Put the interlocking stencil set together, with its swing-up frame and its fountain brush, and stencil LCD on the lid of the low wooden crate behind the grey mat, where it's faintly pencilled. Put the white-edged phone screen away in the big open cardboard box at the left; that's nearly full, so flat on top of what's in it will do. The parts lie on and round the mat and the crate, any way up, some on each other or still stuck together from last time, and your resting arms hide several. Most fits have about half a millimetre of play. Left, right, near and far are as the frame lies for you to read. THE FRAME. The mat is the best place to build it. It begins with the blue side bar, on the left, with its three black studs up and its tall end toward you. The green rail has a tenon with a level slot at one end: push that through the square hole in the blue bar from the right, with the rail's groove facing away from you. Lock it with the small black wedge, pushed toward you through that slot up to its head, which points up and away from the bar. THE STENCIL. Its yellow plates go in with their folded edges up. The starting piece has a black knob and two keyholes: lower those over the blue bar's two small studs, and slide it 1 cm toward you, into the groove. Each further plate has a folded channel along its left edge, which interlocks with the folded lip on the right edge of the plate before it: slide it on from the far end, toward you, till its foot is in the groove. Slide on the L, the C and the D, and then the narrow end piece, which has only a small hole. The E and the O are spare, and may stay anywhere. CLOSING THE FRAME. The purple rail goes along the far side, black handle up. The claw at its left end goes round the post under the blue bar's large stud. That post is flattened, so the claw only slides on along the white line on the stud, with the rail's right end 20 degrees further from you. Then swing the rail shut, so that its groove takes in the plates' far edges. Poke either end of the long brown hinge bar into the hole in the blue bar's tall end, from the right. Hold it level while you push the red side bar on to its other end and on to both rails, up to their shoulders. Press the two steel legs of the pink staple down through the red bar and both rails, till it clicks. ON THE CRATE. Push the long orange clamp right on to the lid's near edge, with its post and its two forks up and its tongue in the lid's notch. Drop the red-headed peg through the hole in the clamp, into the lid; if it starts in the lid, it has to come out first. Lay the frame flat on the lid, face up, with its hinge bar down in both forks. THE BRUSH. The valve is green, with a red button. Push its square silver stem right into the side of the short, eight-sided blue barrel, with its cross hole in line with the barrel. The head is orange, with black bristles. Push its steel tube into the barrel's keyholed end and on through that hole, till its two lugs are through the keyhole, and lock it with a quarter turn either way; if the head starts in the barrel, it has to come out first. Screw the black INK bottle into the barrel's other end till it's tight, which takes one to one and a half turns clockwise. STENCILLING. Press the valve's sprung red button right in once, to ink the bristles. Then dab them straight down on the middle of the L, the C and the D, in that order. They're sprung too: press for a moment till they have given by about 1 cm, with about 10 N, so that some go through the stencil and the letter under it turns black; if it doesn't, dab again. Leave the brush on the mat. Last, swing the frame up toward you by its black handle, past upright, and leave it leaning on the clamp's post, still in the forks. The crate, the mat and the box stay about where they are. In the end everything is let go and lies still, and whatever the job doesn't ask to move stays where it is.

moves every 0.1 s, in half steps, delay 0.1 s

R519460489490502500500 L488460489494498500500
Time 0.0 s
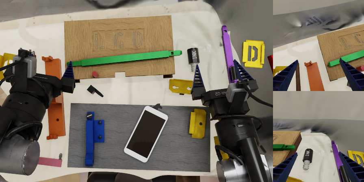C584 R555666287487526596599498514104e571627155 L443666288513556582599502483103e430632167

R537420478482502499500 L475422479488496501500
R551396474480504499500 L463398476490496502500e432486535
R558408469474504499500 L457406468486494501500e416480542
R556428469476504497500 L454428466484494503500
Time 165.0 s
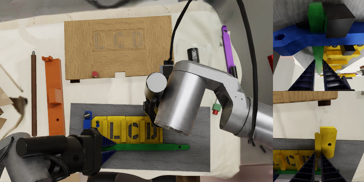C584 R521681252501600499600499501014e576595229 L486687225554584500500500600019e395614185

R494514502
R496514504500498500490
R496514504
R498508502
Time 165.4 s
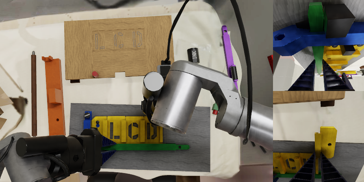C584 R520683252501600499600499502014e575597229 L486687225554584500500500600019e395614185

hold
hold
hold
R498506498
R496512496
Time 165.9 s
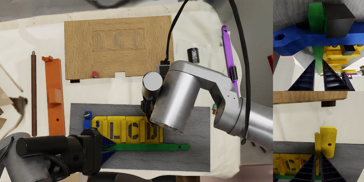C584 R520684252501600499600499502014e574597229 L486687225554584500500500600019e395614185

R496510496
R498504492
R497500488
R497500488
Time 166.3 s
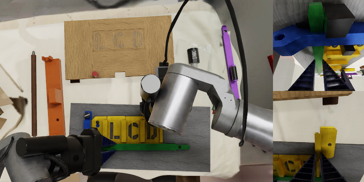C584 R519686251501600499600499502014e574598229 L486687225554584500500500600019e395614185

R501500488
R501500484
R501500486
R501500488
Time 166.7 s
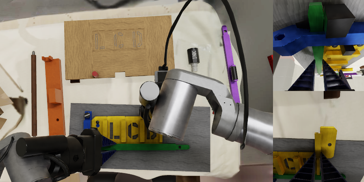C584 R519686249501600499600499502014e574598228 L486687225554584500500500600019e395614185

R501498486
R501498486
R501500486
R501500486
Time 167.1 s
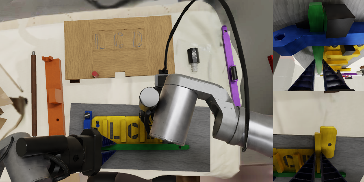C584 R519686246501600499600499502014e575599228 L486687225554584500500500600019e395614185

R501500486
R501500484
R501500482
R501500486
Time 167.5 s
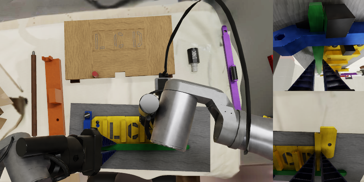C584 R519686244501600499600499502014e576599227 L486687225554584500500500600019e395614185

R501500486
R501500484
R501500486
R501500486
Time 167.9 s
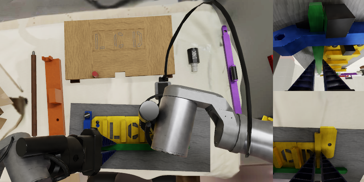C584 R519686242501600499600499502014e577599227 L486687225554584500500500600019e395614185

R501500484
R501500484
R501500484
R501500484
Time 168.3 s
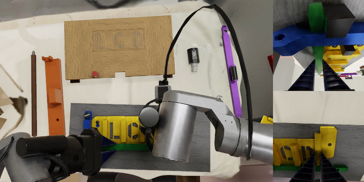C584 R519686239501600499600499502014e578600226 L486687225554584500500500600019e395614185

R501500486
R501500486
R501500484
R501500486
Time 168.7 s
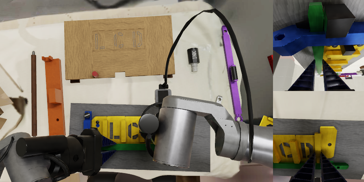C584 R519686237501600499600499502014e578600225 L486687225554584500500500600019e395614185

R501500486
R501500484
R501500484
R501500484
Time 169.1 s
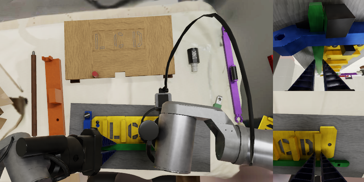C584 R519686234501600499600499502014e579601225 L486687225554584500500500600019e395614185

R501500484
R501500486
R500500490
R500500494
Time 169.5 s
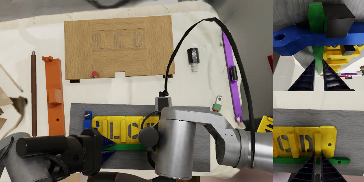C584 R519686232501600500600499502014e579601224 L486687225554584500500500600019e395614185

R500500496
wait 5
R500500498500500498514
R500500498500500498507
hold
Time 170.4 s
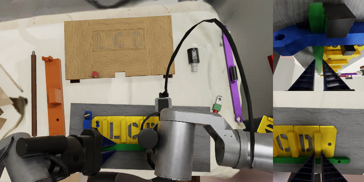C584 R519686231502600499600498502019e579601224 L486687225554584500500500600019e395614185

R500500506
R500500504
R500500504
hold
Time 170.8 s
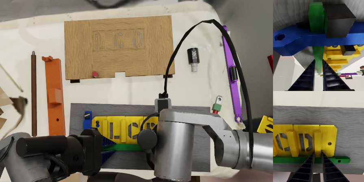C584 R519686231502600499600498502020e579601225 L486687225554584500500500600019e395614185

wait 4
R502464502
R504428504
R523440527502498500516
R542472542502496500516
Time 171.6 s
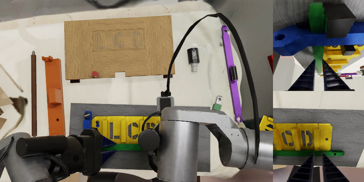C584 R521676233502600499600498503027e581597226 L486687225554584500500500600019e395614185

R554484549500498498509
R535490532
R534492534
R546492540500496500500
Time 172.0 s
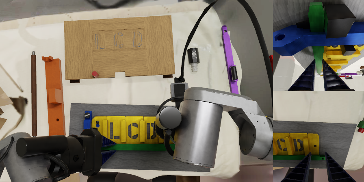C584 R529674241503600499600497505036e587592226 L486687225554584500500500600019e395614185

R558492551
R537494532
R536494534500500498500
R544492542
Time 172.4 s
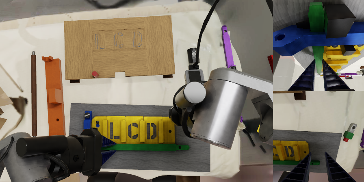C584 R538673249504600499600496507036e591588225 L486687225554584500500500600019e395614185

R556492551500498498500
R538494534
R538494534
R546492542500498500500
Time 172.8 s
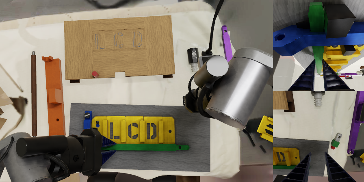C584 R547672256505600499600495508036e593585224 L486687225554584500500500600019e395614185

R556490551
R536494534
R538494534500500498500
R546492540
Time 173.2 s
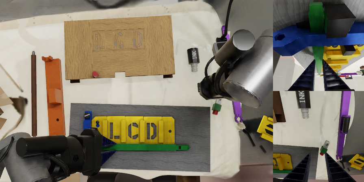C584 R556670265505600500599495509036e594583224 L486687225554584500500500600019e395614185

R552490547502498498500
R538494534
R531494528
R529494525
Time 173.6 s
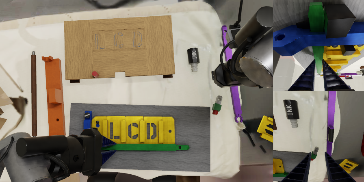C584 R565669273506600500599494511036e594581225 L486687225554584500500500600019e395614185

R525496525
R519498519
R515498515500498500500
R513496513
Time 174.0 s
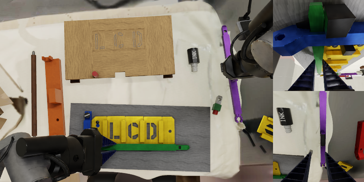C584 R570668277507600500599493511036e593581226 L486687225554584500500500600019e395614185

R510498510
R510498510
R510498508
R510498510
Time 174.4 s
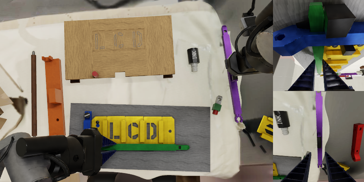C584 R572667279507600500599493512036e592580227 L486687225554584500500500600019e395614185

R506498506
hold
hold
hold
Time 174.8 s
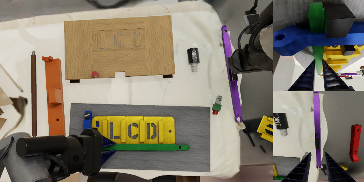C584 R573667280507600500599493512036e592580227 L486687225554584500500500600019e395614185

hold
R498520500500498498500
R498536502
R500536496498500496500
R506528496
R502526498
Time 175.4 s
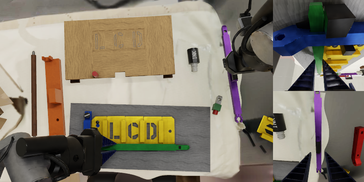C584 R573672281508600501599492513036e590583228 L486687225554584500500500600019e395614185

R504524496
R504520496
R504518498
R502518498
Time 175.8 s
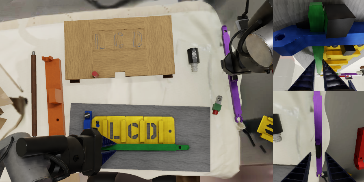C584 R573676281508600501599492512036e589585228 L486687225554584500500500600019e395614185

R502516496
R502516496
R502510498500500500465
R502506498500500500465
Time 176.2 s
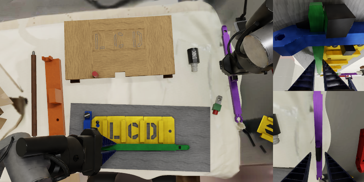C584 R573679281508600501599492512029e588586228 L486687225554584500500500600019e395614185

R502502498500500500479
R502502498500500500487
R502502498500500500487
R500502498500500500487
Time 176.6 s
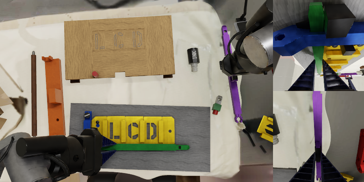C584 R573679280508600501599492512014e588586228 L486687225554584500500500600019e395614185

hold
hold
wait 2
R500468498
R498434496
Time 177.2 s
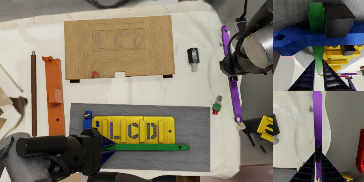C584 R573679280508600501599492512014e588586227 L486687225554584500500500600019e395614185

R473442489502514500490
R445472473504526502490
R451490470502520502490
R455496472502520500490
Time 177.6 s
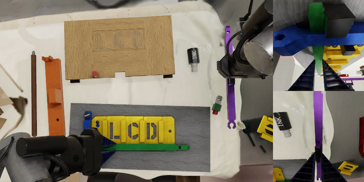C584 R567671276508600501600492499014e592582226 L486687225554584500500500600019e395614185

R447498467502528500490
R453500470500520502490
R451500474502520502490
R443500471502530500490
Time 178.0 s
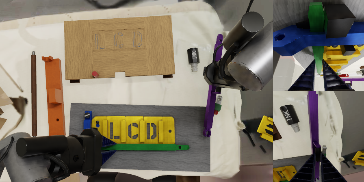C584 R557671270507600500598493481014e592584226 L486687225554584500500500600019e395614185

R453500476500520500490
R453498482502522502490
R441500479504532500490
R453500482502520500490e484520503
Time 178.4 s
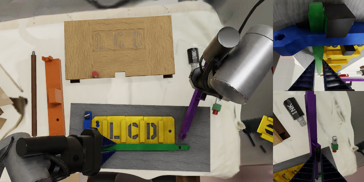C584 R547671265507600500592494461014e589586226 L486687225554584500500500600019e395614185

R453500484500520502490
R441500485502532502490
R455500488502520502490
R456500494502520500490
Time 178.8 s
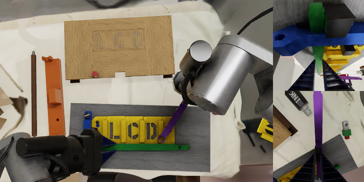C584 R536672261506600500583495445014e585591228 L486687225554584500500500600019e395614185

R442500495502532500490
R454498496500520502490
R460498504502522500490
R442498507502534500490
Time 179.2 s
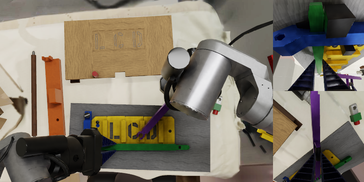C584 R526672260506600500570496428014e578594229 L486687225554584500500500600019e395614185

R454498502502520502490
R460498508502520500490
R443500511502532500490e453496518
R454498506502520500490e465490516
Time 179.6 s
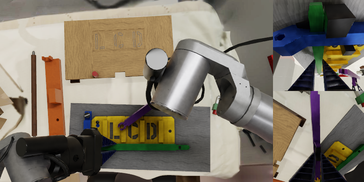C584 R516673260505600500557497418014e572595231 L486687225554584500500500600019e395614185

R465498510502518498490
R459500512500524500490
R458500508500520502490
R475498511502514500490
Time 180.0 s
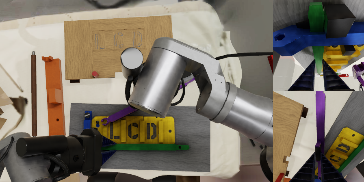C584 R507673261504600499543497410014e564595233 L486687225554584500500500600019e395614185

R486506507502508500490
R492514506
R494518502500504500490
R494516502
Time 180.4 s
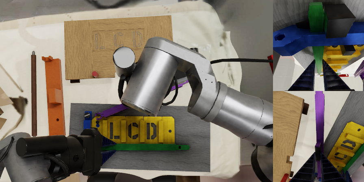C584 R504675263504600500538498407014e561596233 L486687225554584500500500600019e395614185

R494514502500504500490
R496512502
R496512504500504500490
R496510504
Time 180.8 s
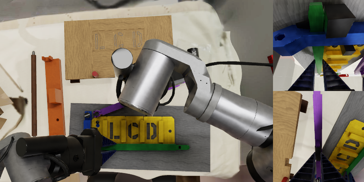C584 R503678263504600500536498407014e560597233 L486687225554584500500500600019e395614185

R498506500
hold
hold
hold
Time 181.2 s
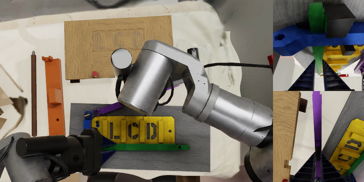C584 R503679263504600499535498406014e559598233 L486687225554584500500500600019e395614185

hold
hold
hold
R496502506500498498490
R494506510498496498490
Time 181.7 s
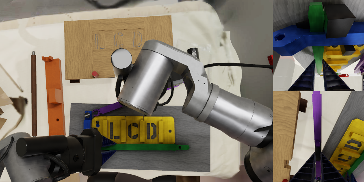C584 R502679263504600499535498406014e558598233 L486687225554584500500500600019e395614185

R496506508
R494506504498498498490
R490504500
R492504498
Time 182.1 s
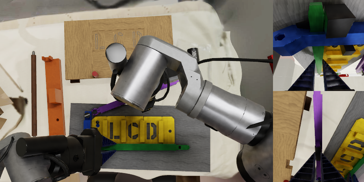C584 R501680264505600499537497407014e555597233 L486687225554584500500500600019e395614185

R494502496
R490502494
R488502493
R488502493
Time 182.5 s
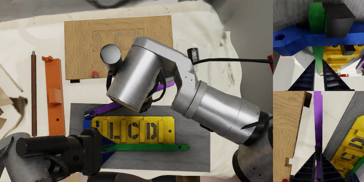C584 R499681264506600499537497407014e553598233 L486687225554584500500500600019e395614185

R482502491
R481502489
R500500500500500500490
R500500500
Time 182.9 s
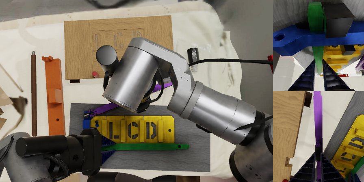C584 R499681264507600499537497407014e552598233 L486687225554584500500500600019e395614185

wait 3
R492500496502498502490
R488500491506498506490
R488500491504498506490
R484500489
